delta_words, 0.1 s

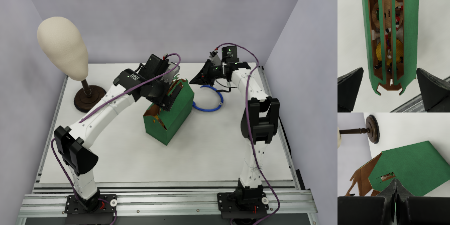R 115 770 651, -77 54 35, 56 83 -4, 0. L -26 700 493, 34 80 49, 82 0 -57, 90. Camera 952, 1 85 53, 100 -1 0

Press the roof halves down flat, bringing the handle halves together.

R left 4 up 7 away 11 tipaway 3 tipright 1 L left 2 up 2 near 1 tipaway 0 open 1
